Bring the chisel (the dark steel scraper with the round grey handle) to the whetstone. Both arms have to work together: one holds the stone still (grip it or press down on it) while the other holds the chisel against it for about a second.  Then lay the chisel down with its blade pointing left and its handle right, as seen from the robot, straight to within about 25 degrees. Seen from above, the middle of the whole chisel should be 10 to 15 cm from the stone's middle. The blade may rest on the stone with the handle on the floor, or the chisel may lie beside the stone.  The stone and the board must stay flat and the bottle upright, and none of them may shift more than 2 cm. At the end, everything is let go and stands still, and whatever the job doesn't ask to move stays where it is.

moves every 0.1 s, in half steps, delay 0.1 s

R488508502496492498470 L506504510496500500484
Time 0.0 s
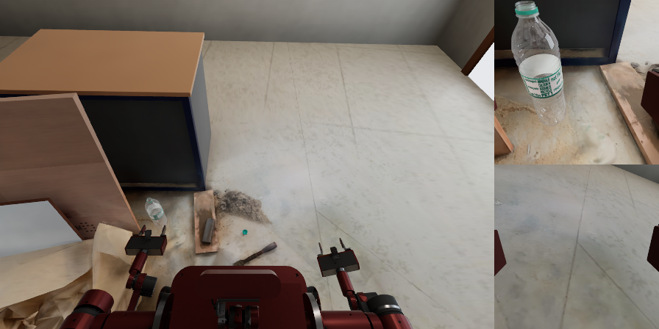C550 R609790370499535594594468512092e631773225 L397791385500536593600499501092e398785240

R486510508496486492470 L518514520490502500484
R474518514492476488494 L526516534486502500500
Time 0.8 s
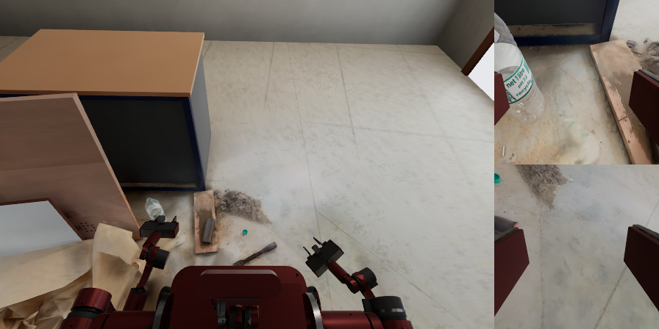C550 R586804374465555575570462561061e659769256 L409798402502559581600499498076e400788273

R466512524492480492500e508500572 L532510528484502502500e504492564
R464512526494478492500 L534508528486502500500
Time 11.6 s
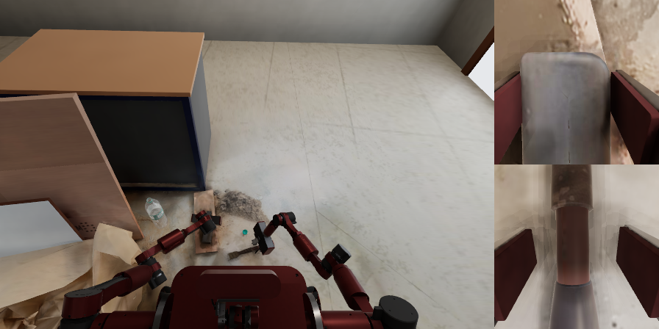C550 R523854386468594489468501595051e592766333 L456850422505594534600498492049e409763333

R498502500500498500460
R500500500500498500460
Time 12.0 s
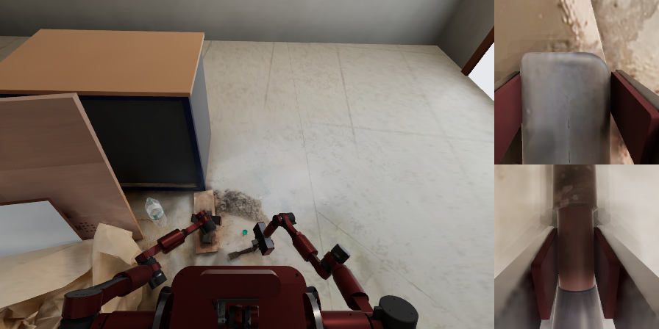C550 R523855386468594488468501595020e592766333 L456850422505594534600498492049e409763333

R500500500500500500481
R500500500500500500481
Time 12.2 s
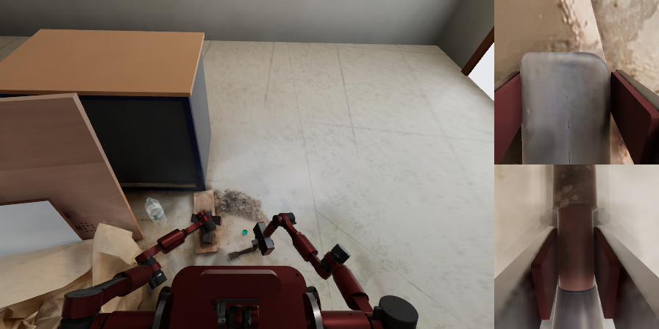C550 R523855386468594488468501595019e592766333 L456850422505594534600498492049e409763333

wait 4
R500490500500502502490
R500480500
R496468500
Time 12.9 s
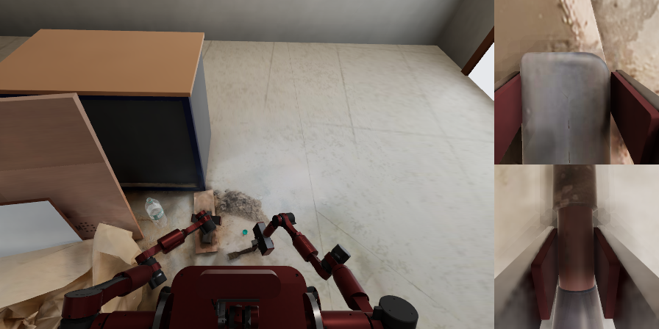C550 R523854385468594488468501595019e592766333 L456850422505594534600498492049e409763333

R494458504500502500490
R484450510500508500490
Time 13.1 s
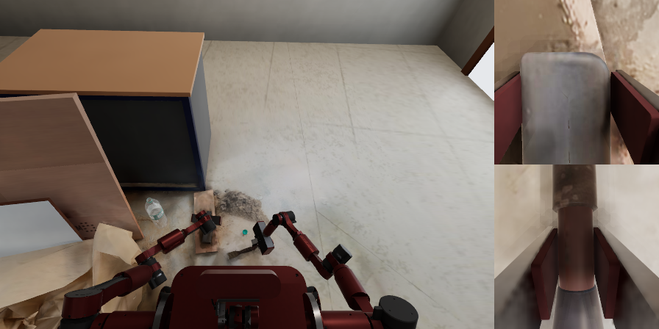C550 R522850385468594488468501595019e594766333 L456850422505594534600498492049e409763333

R476446514500514500490
R460458522502522502490
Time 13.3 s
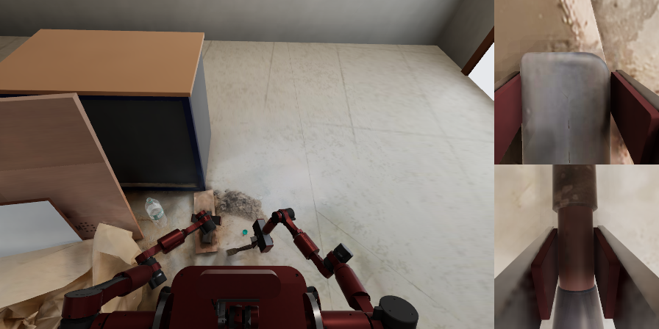C550 R520845386468594490473501596019e594765334 L456850422505594534600498492049e409763333

R444468530502528502490
R436482530500530500490
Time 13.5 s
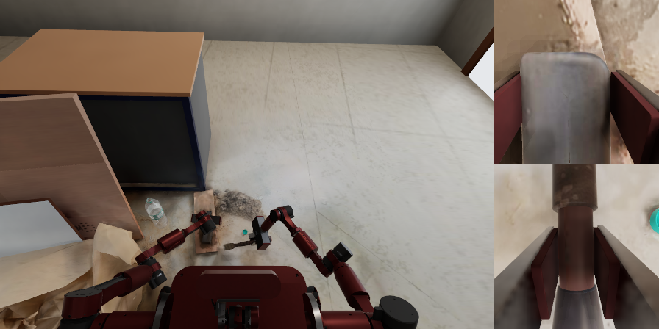C550 R516841389467594493483501599019e592764335 L456850422505594534600498492049e409763333

R432492532500532500490
R428496528500528500490
